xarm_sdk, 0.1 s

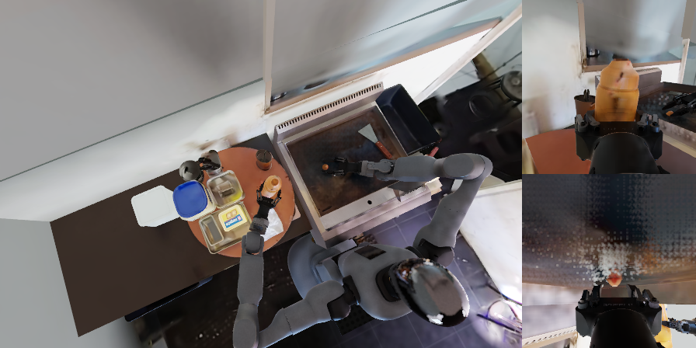R 519 -76 14, 51 75 -42, -82 57 0, 51. L 525 224 121, 74 -65 -17, -66 -75 0, 75. Camera 321 371 1345, 21 -9 -97, -40 -92 0
right.set_servo_cartesian([518.9, -75.7, 13.7, 179.4, 65.2, -125.2])
right.set_gripper_position(427)
left.set_servo_cartesian([525.5, 224.4, 120.8, -179.1, -80.1, -42.5])
left.set_gripper_position(627)

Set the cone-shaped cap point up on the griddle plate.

right.set_servo_cartesian([517.3, -78.3, 10.3, 180.0, 64.5, -124.5])
right.set_gripper_position(436)
left.set_servo_cartesian([525.7, 224.7, 120.8, -178.9, -80.1, -42.7])
left.set_gripper_position(293)
